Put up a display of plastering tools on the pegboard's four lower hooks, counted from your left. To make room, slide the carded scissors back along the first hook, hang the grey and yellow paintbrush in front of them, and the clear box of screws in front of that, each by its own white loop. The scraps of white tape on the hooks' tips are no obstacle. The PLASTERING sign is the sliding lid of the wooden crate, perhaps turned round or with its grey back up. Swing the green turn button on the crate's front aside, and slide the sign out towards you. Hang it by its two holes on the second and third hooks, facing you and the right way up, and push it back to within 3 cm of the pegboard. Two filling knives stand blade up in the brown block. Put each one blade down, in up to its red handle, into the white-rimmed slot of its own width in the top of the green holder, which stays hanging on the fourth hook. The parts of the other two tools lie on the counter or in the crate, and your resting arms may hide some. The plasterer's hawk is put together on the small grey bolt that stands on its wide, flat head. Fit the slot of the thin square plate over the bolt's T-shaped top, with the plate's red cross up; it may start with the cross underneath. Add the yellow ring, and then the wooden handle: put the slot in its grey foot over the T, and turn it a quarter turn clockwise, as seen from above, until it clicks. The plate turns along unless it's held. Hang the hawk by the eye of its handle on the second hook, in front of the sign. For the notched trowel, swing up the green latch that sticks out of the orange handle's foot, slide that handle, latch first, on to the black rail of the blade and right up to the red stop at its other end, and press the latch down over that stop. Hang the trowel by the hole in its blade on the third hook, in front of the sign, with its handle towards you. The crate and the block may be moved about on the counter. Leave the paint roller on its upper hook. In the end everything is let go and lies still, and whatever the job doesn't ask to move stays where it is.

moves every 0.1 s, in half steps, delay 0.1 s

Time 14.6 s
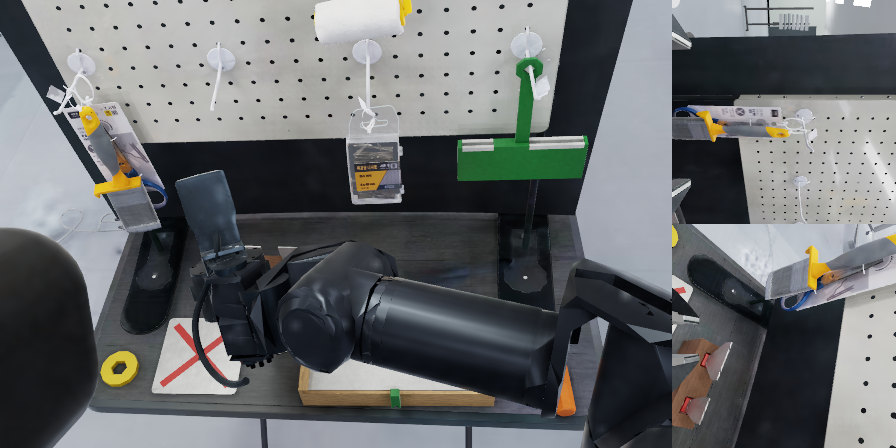C550 R445669375468559574594507534023e538620299 L372654373555493583583500445091e337631247

R536534475488506495495
R544540468483508493495
R553546464481508493500
R536532473486506497500
R538532473486506495494e514510479
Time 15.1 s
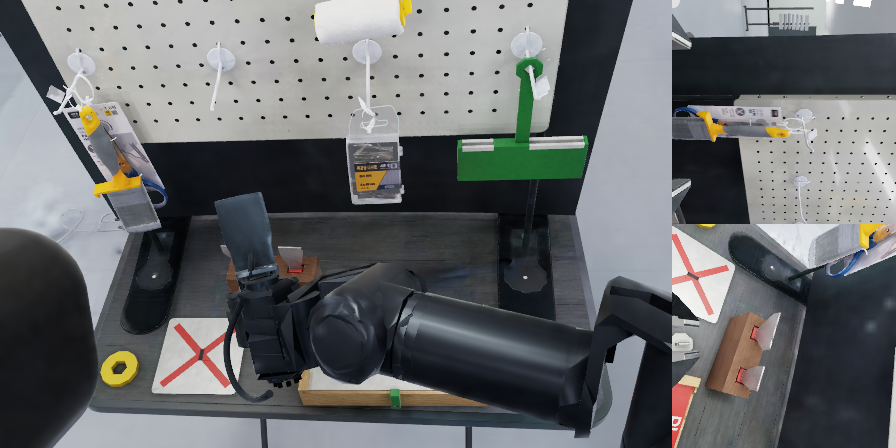C550 R456679367476571566596507527018e543620294 L372654373555493583583500445091e337631247

R544538468483506493494
R551548464481508493500
R536534475488506497500
R538534473488506495500
R546540468483508493500
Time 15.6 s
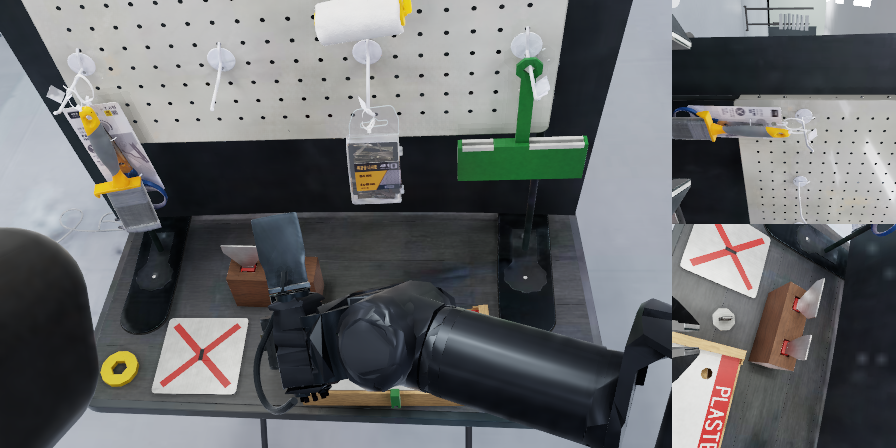C550 R466688361483580558598506521012e547621290 L372654373555493583583500445091e337631247

R553546464481510493500
R538534475488506495500
R536534475488506495494
R538536471486506495494
R542536471486506495500
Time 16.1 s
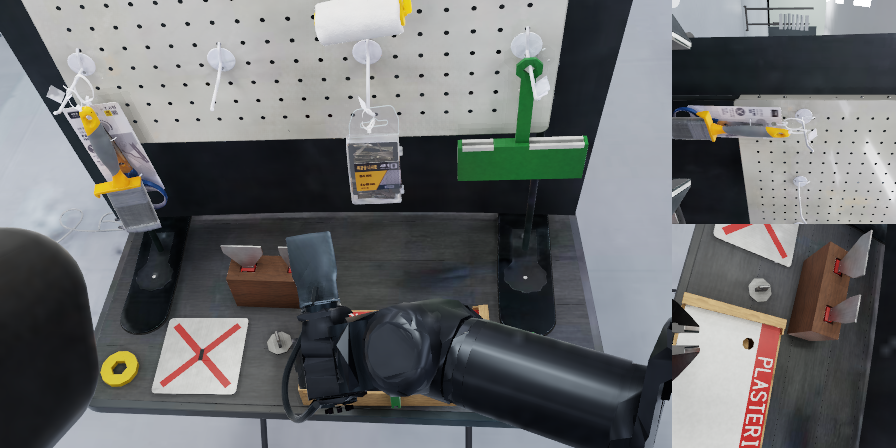C550 R475695355489586550599504514009e550621288 L372654373555493583583500445091e337631247

R534530475488506495500
R521520482492504497500
R517518485494502496496
R517518485494502498500
R517518485494502498500
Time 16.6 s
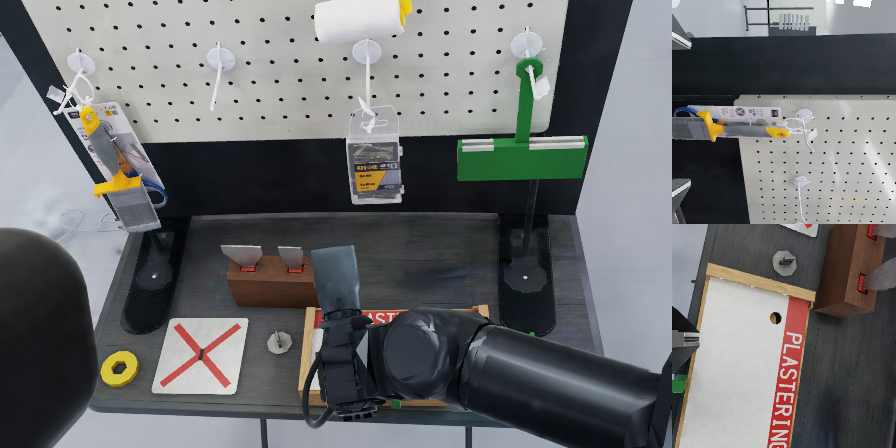C550 R482701350495591542600501510000e551621286 L372654373555493583583500445091e337631247

R513514487494502498500
R511514487494502498500
R513514489
R513514489496500498500
R511512489496500498500
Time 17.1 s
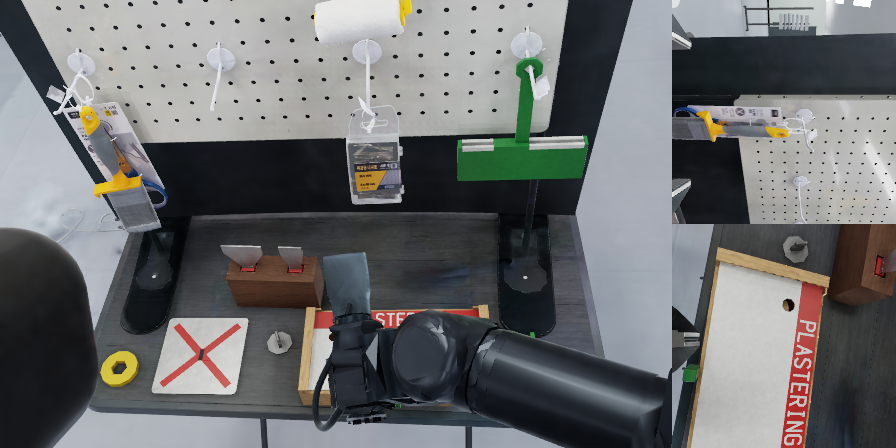C550 R485704348496592539600501508000e552621285 L372654373555493583583500445091e337631247

R505508492e497508492
R504504494e497508492
R502502496
hold
hold
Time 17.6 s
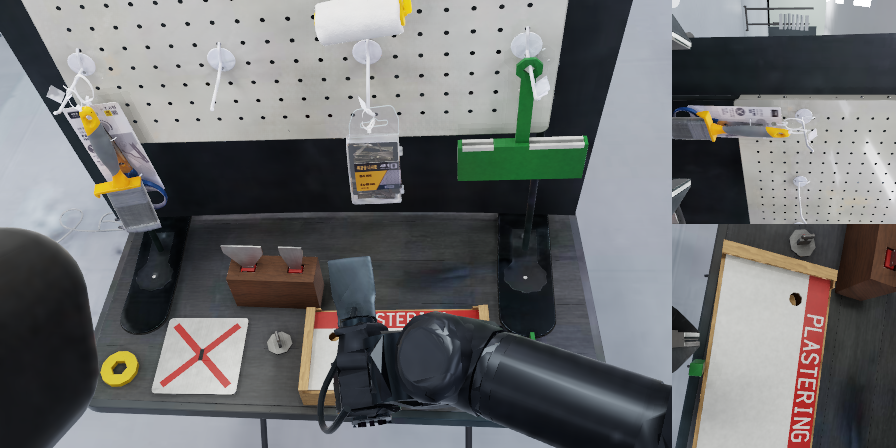C550 R486705347497593538600500508000e552622284 L372654373555493583583500445091e337631247

R502522498
R502542498
R510546495
R513540493
R526524496
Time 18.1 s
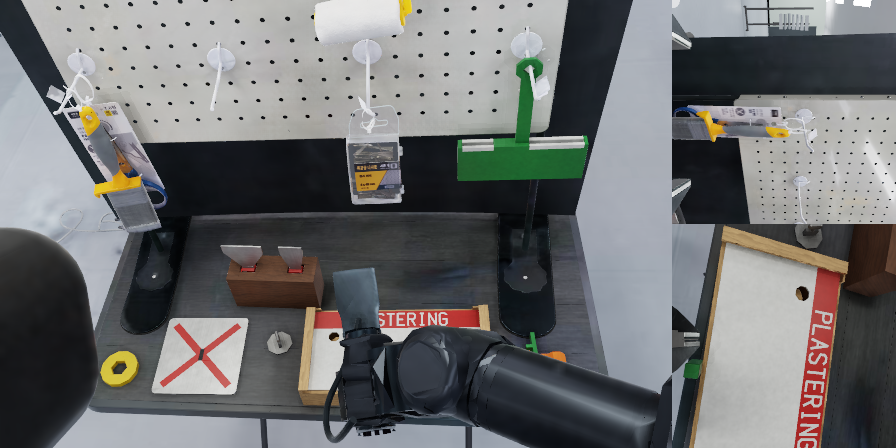C550 R487711348496592538600501508000e551624283 L372654373555493583583500445091e337631247

R534514493
R540508495
R536510493
R526516494
R522522494
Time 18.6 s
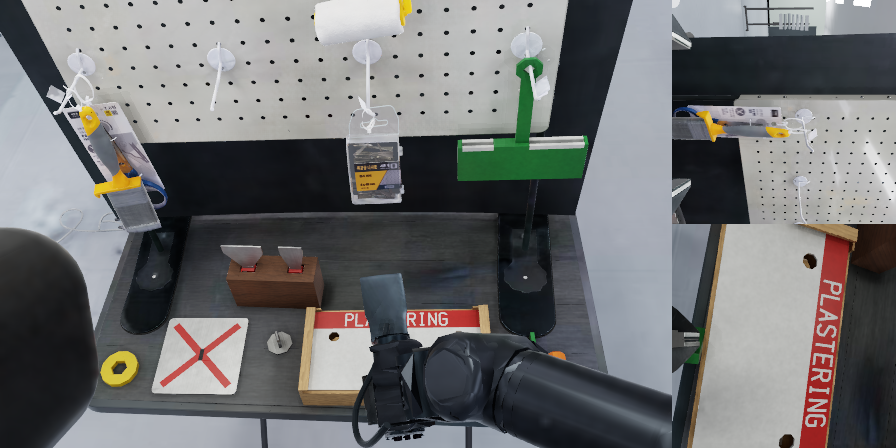C550 R494714347496592538600501508000e554622281 L372654373555493583583500445091e337631247

R520526494
R518526495
R509496493
R504466494
R497442516504500500500
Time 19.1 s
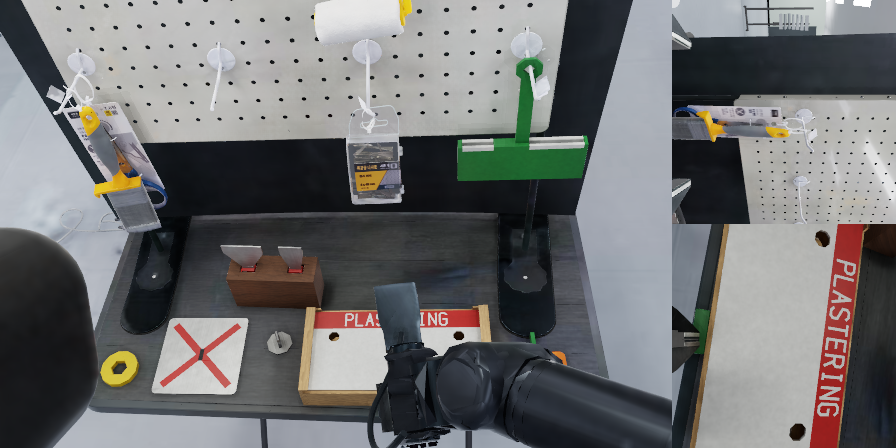C550 R498717346497593537600500508000e555622280 L372654373555493583583500445091e337631247

R499432540510500501500
R497454560516500503500e498500504
R500482574520500500500e485512507
R497500562516502503500
R499504562516502503500
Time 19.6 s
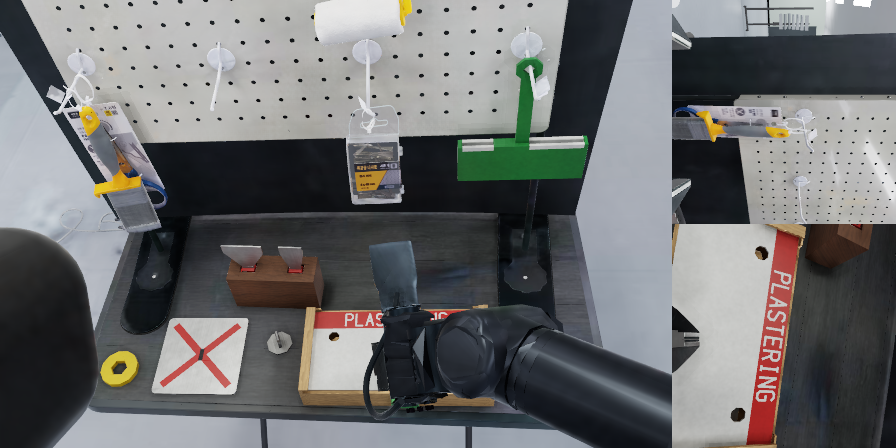C550 R497707358496588548600500508000e555621281 L372654373555493583583500445091e337631247

R500504570520500500500
R499504566518500501500
R498504556516500501500
R500504550514500501500
R499504542510500501500
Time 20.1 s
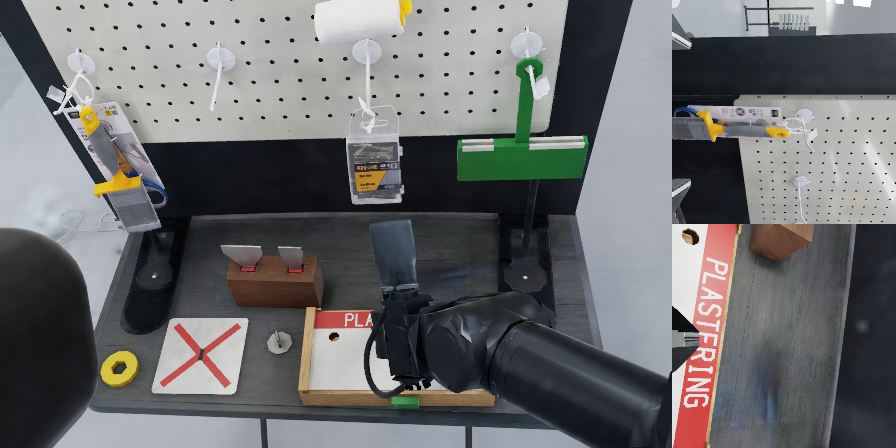C550 R497707374495579561600500508000e550623285 L372654373555493583583500445091e337631247

R501502534508500501500
R500500522
R499502516504500500500
R499500518506500500500
R499500518
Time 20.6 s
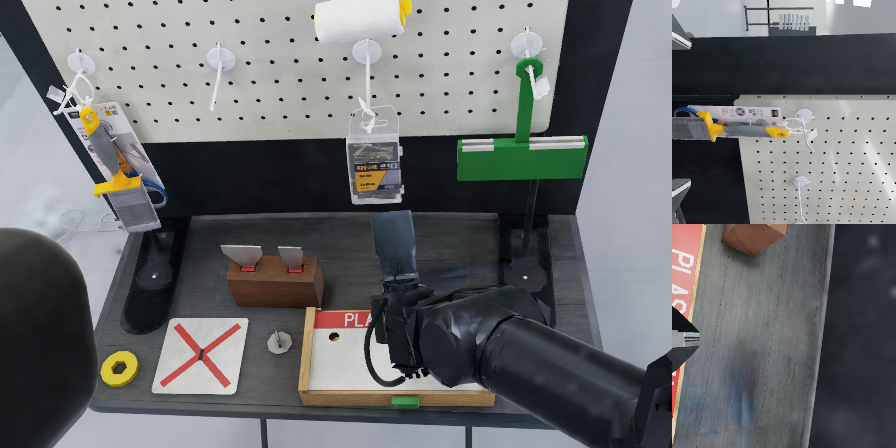C550 R497708381495575566600500508000e547625287 L372654373555493583583500445091e337631247

R499502516504500500500
R499500516506500500500e490510499
R499502514
R499504508502500502500
R500502504
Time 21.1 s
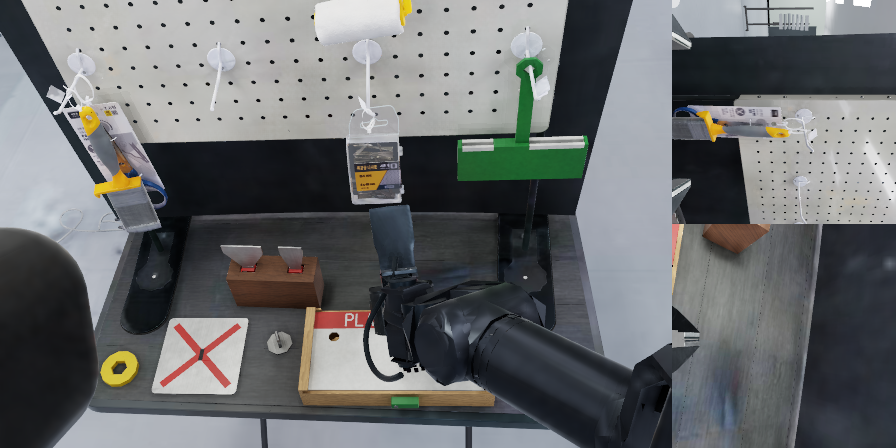C550 R497708385495572569600500508000e544626287 L372654373555493583583500445091e337631247

hold
hold
hold
R500516500
R500530502
R500530498
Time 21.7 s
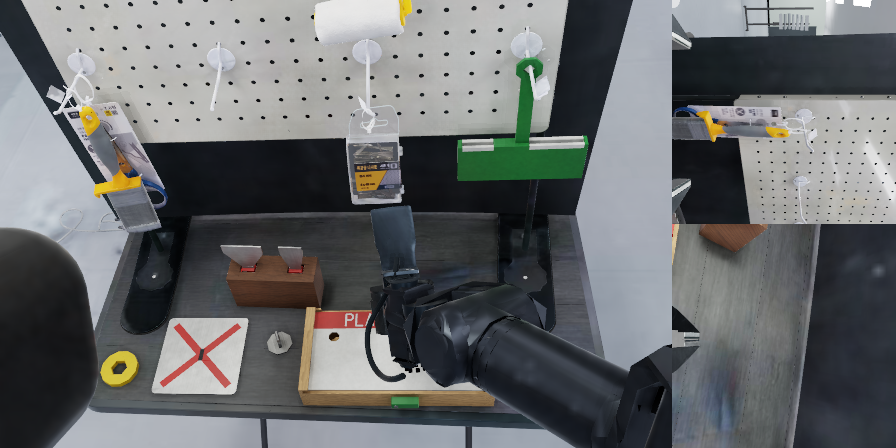C550 R497708386495572569600500508000e544626288 L372654373555493583583500445091e337631247

R500522496
R500516498
R498514498
R497510488
R496506478
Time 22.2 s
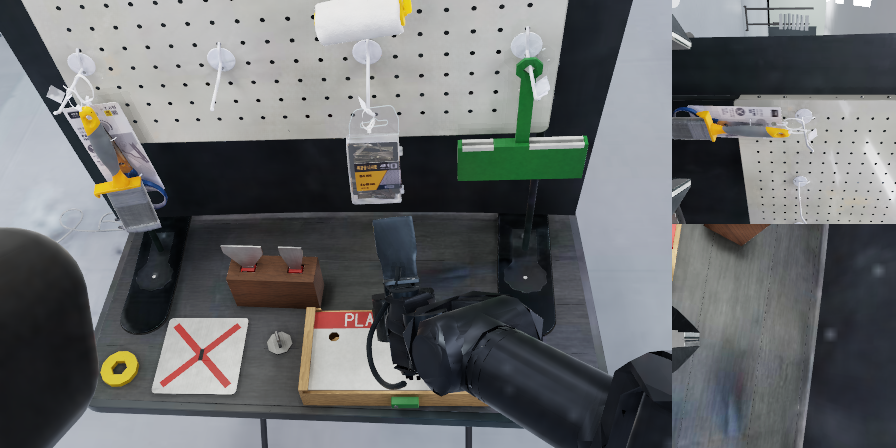C550 R497713386495572569600500507000e541628288 L372654373555493583583500445091e337631247

R498504472
R497504468
R497506458 L524492500492498503500
R496506452 L546486498484496505500
R496506452 L568476495481498508500
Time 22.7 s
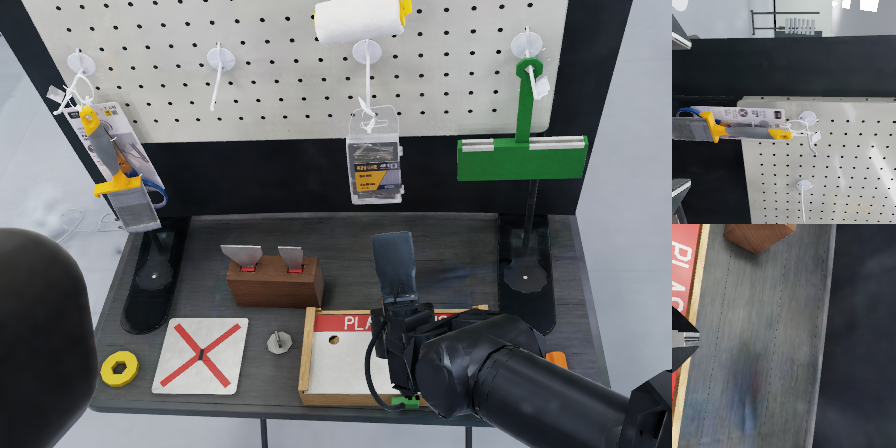C550 R496713379495572570600500507000e545629284 L374653373553497585585498447091e336630247

R497506456 L572478494477498508500
R497506464 L568476493480500506500
R500488478 L566474495482498505500
R501472490 L570476496478496506500
R502458500500500502500 L578468496478498506500
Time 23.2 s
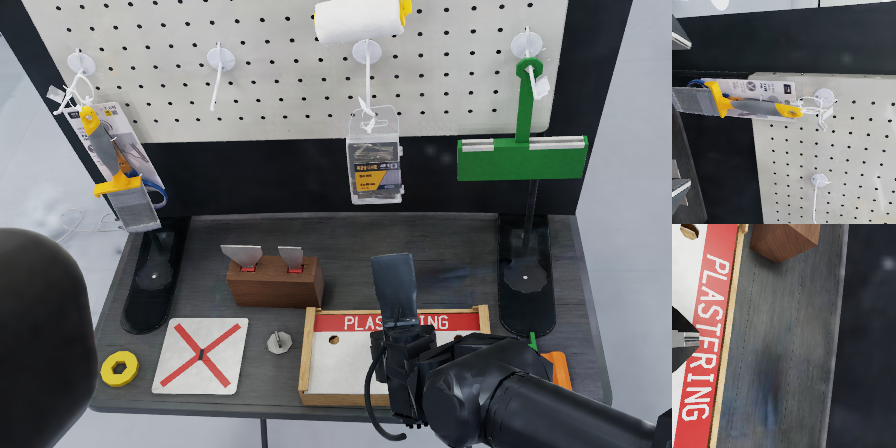C550 R496712372495572569600500508000e549628279 L390649372549517586587493452091e330622248

R503468508e509496493 L550474498490500505500
R504476498503502510514e515500481 L548472500490500505500
R503480482501506518508 L558480499480496506500
R508480475502506522505 L578460502482498505500
R505486486503504514500 L549466506492500503500
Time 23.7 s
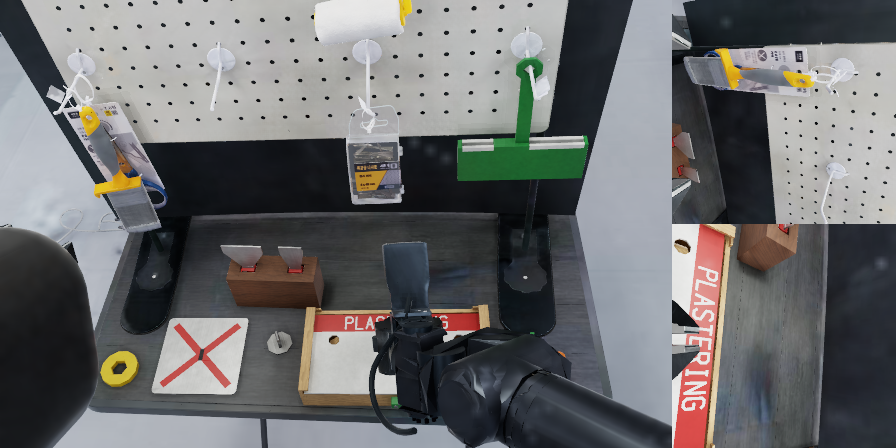C550 R497705370490570570599509505007e553627275 L404646371544535583590489457091e329621258

R507496481501504514500 L549462508494500502500
R500498476502506520506 L558474503482496505500
R508502469504508524506 L581460504482498503500
R502504478501504516500 L551458512e541530561
R506506475499504514507 L553464512498498500500
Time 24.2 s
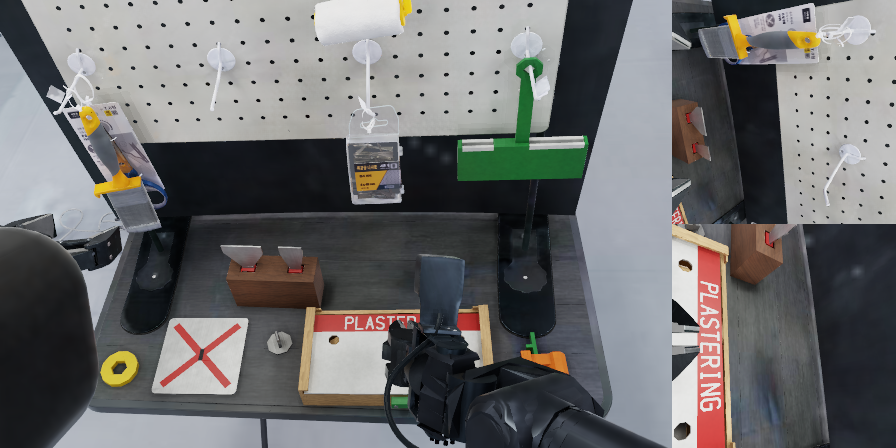C550 R497703367482566573597524502009e557626269 L416643370540549577591487461091e334626272

R504498478504506522506 L561480507492494503500
R508502469504508524500 L585476503492498501500
R504506476499504514500 L555478506
R502502478499504514506 L557484506504500500500
R504496478504506522506 L563496507504496502500
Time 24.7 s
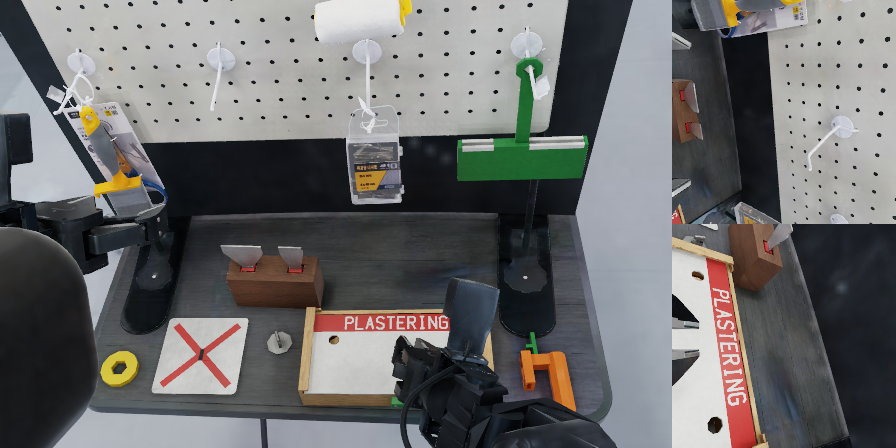C550 R498703361475561575592540498016e560626262 L430638372536554576593487465091e349634286

R508502469504508526500 L582498502504496500500
R504506478501504514500 L552496502
R504504478499504514506 L554500502510500497500
R504498478502506522506 L561508509516496499500
R508502469502508524500 L582516500516498499500
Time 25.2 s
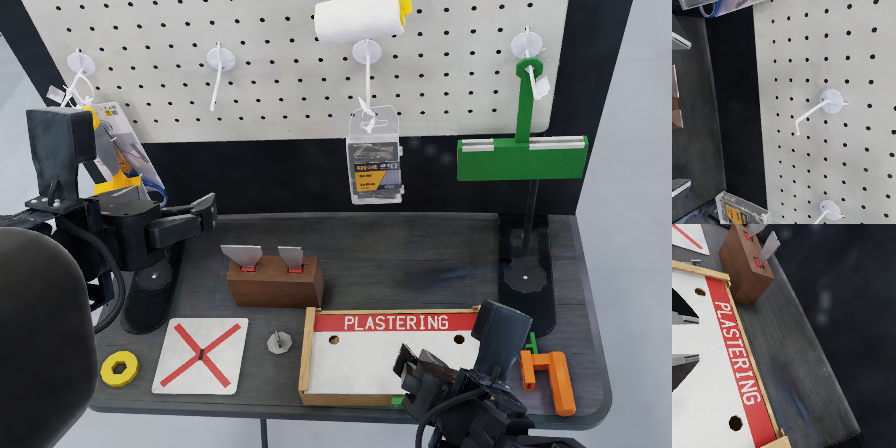C550 R499702357469554578584554496023e561626257 L442638374532550581594490469091e359638291

R504504478501504514500 L554512496508500499500
R504506480501504514505 L554512498510500499500
R504502478504506522505 L561514507518494499500
R506508469504508524500e493510464 L580522500520496498500
R504508480501506514500e494508474 L554516496510500499500
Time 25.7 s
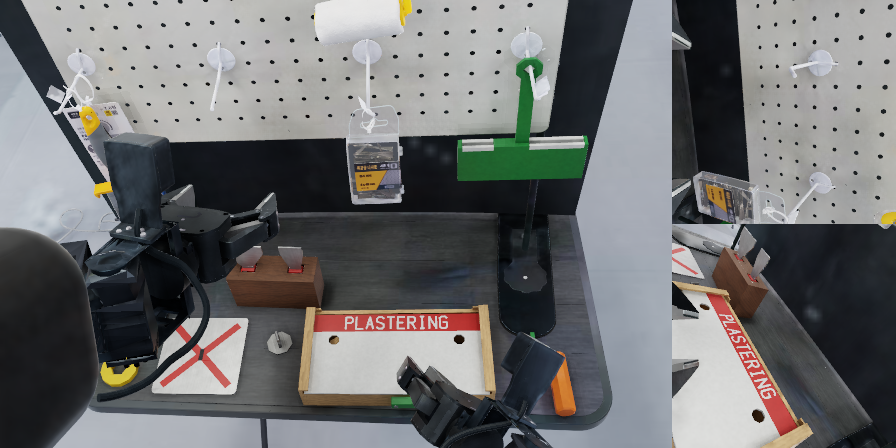C550 R500702351463544582571570494030e561627250 L458641376528535589596495472091e372644290

R504510480501506514500 L552516496510500499500
R504506478504506522500 L561512507518496499500
R506512469502506524500 L580522500520498498500
R504510480501504514500 L552512498512500499500
R504510480501506516500 L552512500512498501500
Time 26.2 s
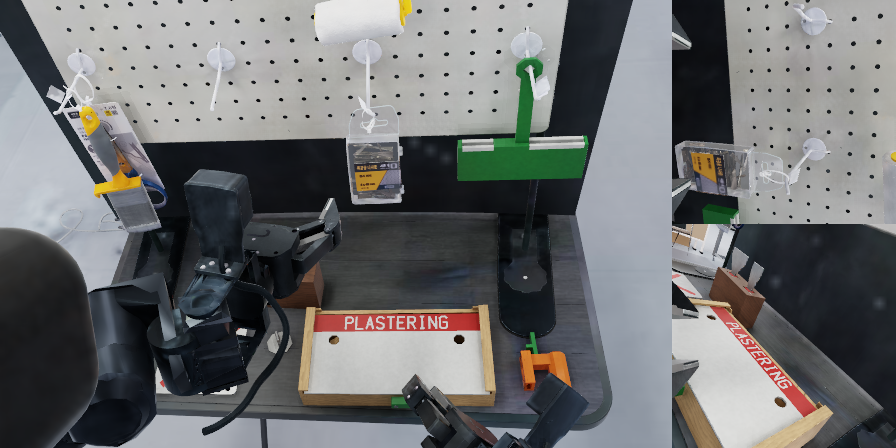C550 R501703345460536585559581493031e559629245 L473645376526523594596498474091e382647289

R504508476504508524500 L561508509520496500500
R504514472504508524500 L570518500516498499500e551494516
R505516467504508528500 L562516501514498499500e550490520
R505516463506510532500 L559508507518496501500
R506516471502506520500 L540504503512498501500
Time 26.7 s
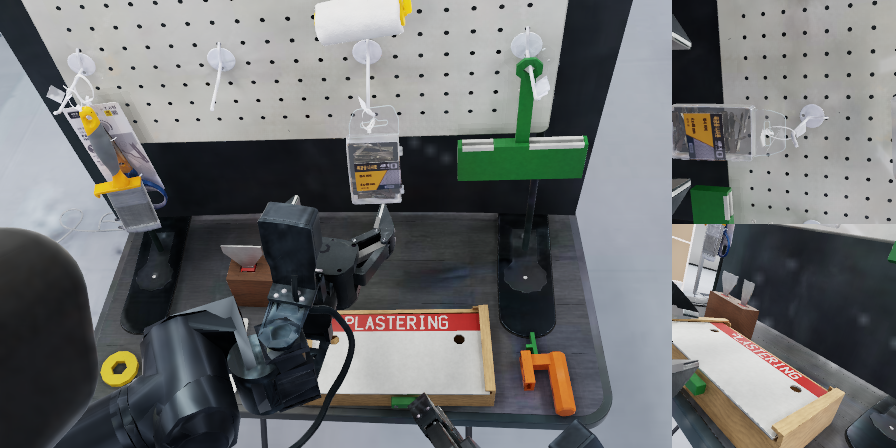C550 R502704339459522589539592495031e556631240 L486649378523509597597501477091e393646292

R504516472502506522500 L520502498
R506510473506508528500 L504496502e496488520
R502516474502506522500 L502496502e492486525
R502512478501506518500 L500494504
R505508482503506518500e481512483 L500494502
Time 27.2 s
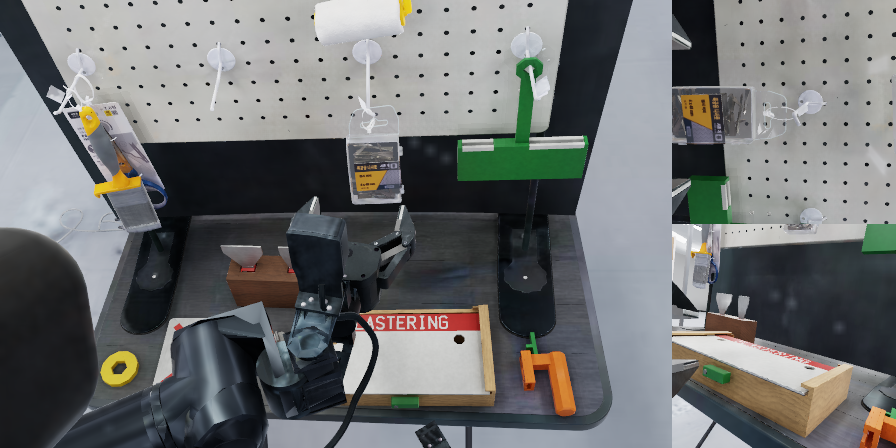C550 R503707333461510591519598497031e552635237 L490649378522506597597502478091e396645294

R502510480501506516500
R507508483501506514500
R503506490501502508500 Le494488521
R501506492501502508500 Le494486523
R501504490503504512500 L500494504
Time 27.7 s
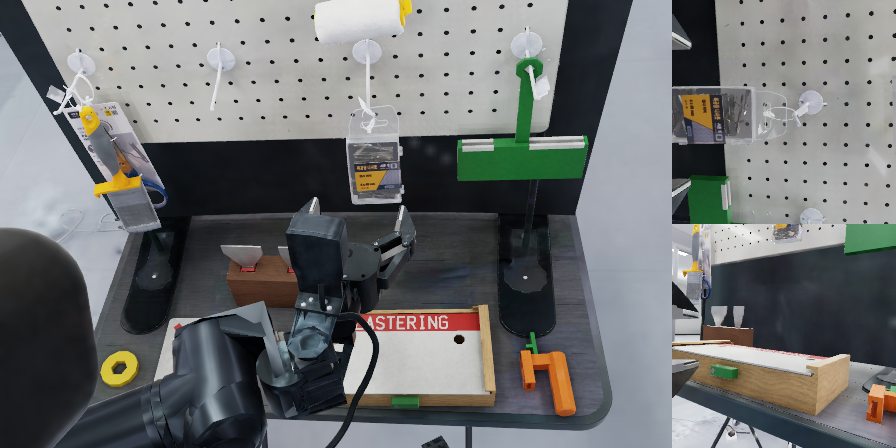C550 R504709329463504593507600499031e549637234 L490649377522506597597501478091e396644296

R501506486503504514500 L498498502
R501506490501502508500 L500500500
R502504496
Le497494510
Le497494510
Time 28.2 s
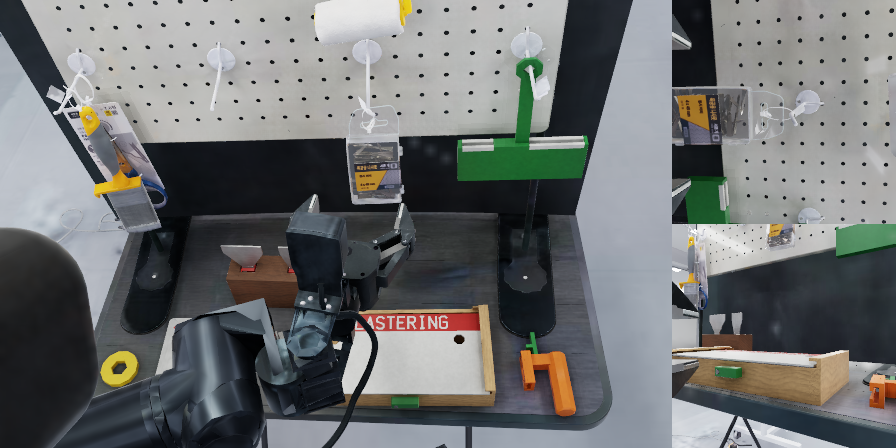C550 R504709327465500594501600500031e547638234 L490649378522506597597502478091e395643298

hold
hold
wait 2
L508502523
L514502545
L511498535
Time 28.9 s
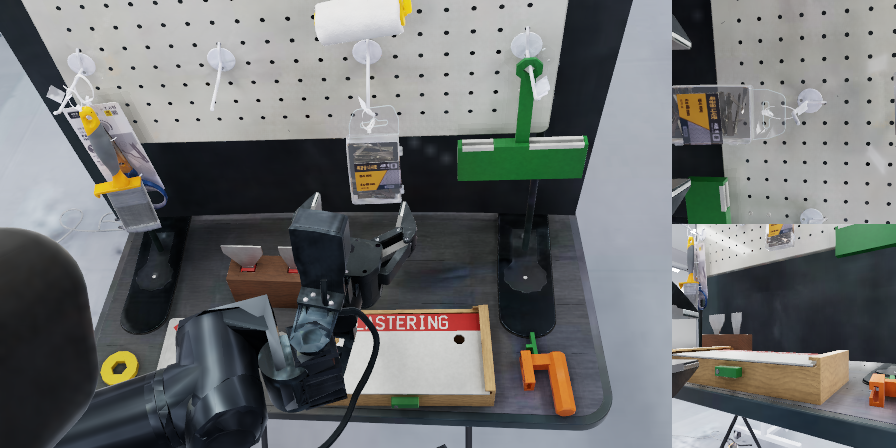C550 R504709327465500594501600500031e547638234 L490650380523506597597502477091e396641299

L510494529
L512498531
L511498533e518480525
L508496523e512480523
L508494519
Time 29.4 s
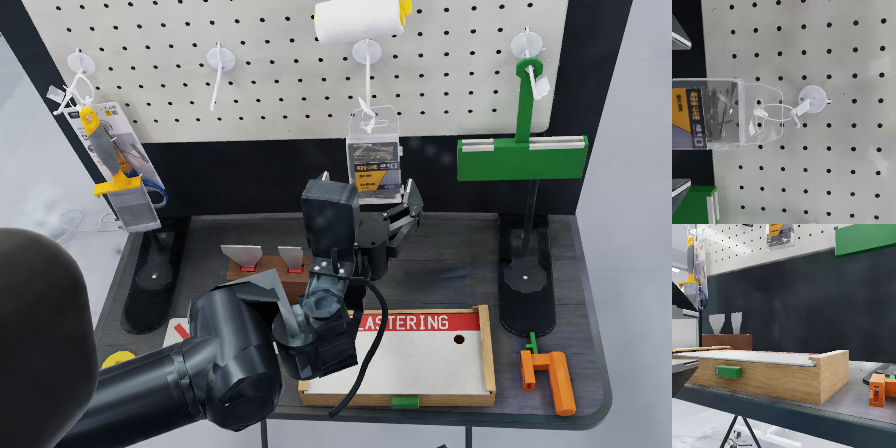C550 R504709327465500594501600500031e547638234 L492650388522506597597502478091e401638303

L507496517
L507498515
L505498516
L505498516
L505498514e507484517
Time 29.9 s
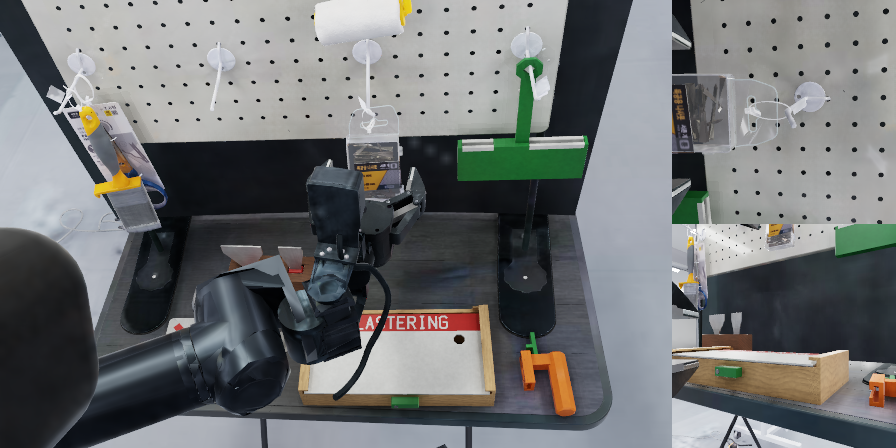C550 R504709327465500594501600500031e547638234 L493650392522506597597502478091e403636305

L505496510e504482520
L504492506500500502460
L500496504500500500460
L502498500500500500465
L502500500500500500484
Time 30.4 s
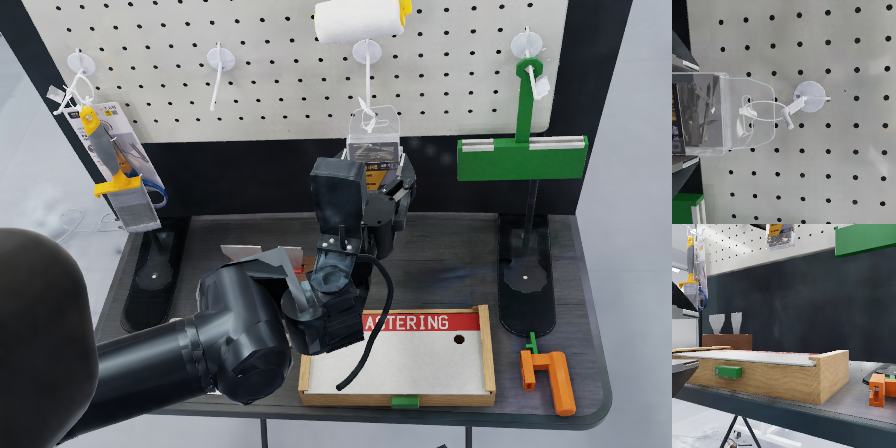C550 R504709327465500594501600500031e547638234 L494650394522506597598502478062e404634307

L500500500500500500485
L500500500500500500485
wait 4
R499498510497498492500 L502496496492500501490
R498498520495494484500 L502494494486500501490
R496492530494490476493 L501494492484502501490
R495490541492486471493 L499494490486502501490
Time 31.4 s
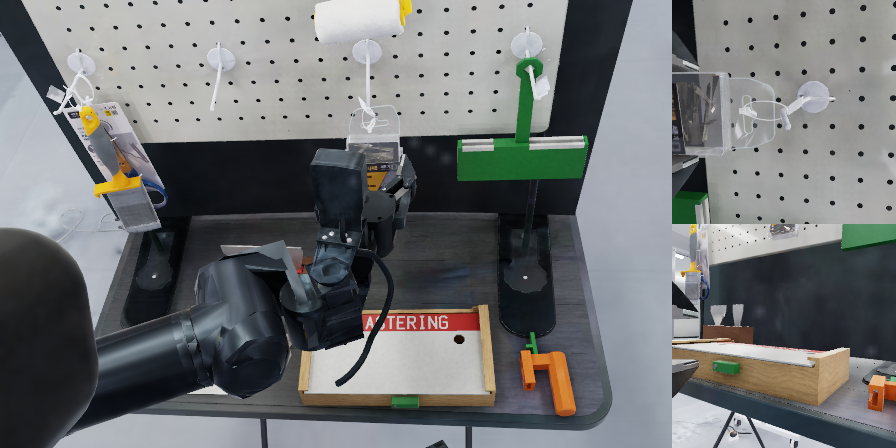C550 R504710328464504593506600498031e548637234 L494650393521512597598501478062e403634308

R494486547491484467489 L501494484482500501490
R494484549491484465493 L502492478478500502490e489484519
R494484549491486467491 L506488471476502502490e492480521
R494484549491484467494 L507484467478502504490
R494484549491484465491 L515480461482502501490
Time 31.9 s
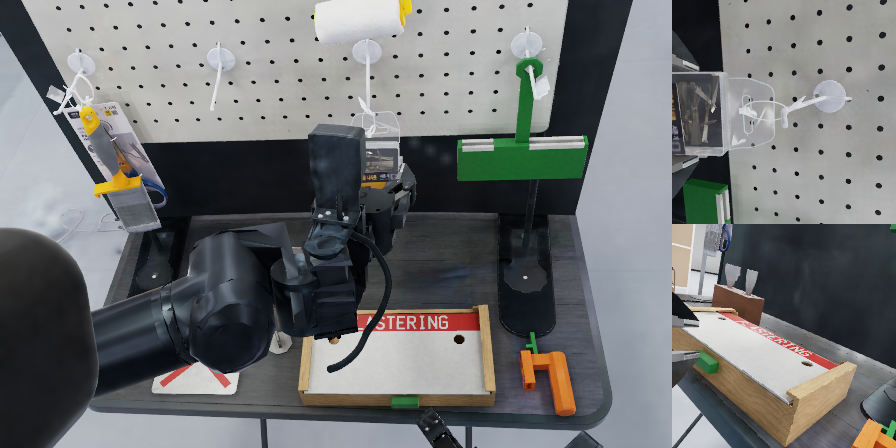C550 R503709339457528586539592489016e556632241 L494650388521532592598499478062e400631311

R494482551491484465494 L520478454486502499490
R492482549491484467494 L505478456492502499490
R494482551493484466500 L487478457
R494486549494486468492 L454488476502498500490
R493488545494488472495 L433496491
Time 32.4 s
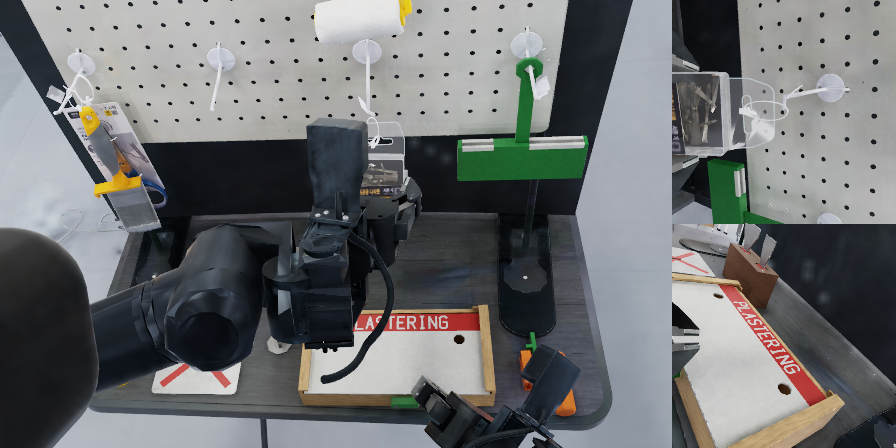C550 R502708350458550576566574488002e560627250 L493645378521540589597497478062e398631311

R495488539494490478500e496500528 L428500500e430500502
R495490539496490480500 L426498502e430498500
R495492541496490478500 L426496502
R497492540494490478500 L422496502502498500490
R494492531497494486500 L444500500
